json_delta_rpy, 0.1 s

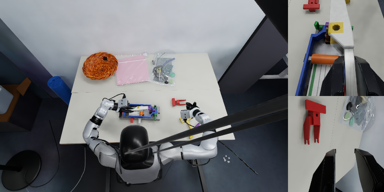R 306 -317 169, 78 23 -58, 55 17 82, 21. L 288 36 171, -3 -86 -51, -100 3 1, 10. Camera -104 -33 1046, 49 -1 -87, -5 -100 -2

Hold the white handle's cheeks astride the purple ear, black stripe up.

{"right": {"grip": 0.24}, "left": {"position": {"x": 0.1, "y": 0.2, "z": -0.4}, "grip": 0.00}}
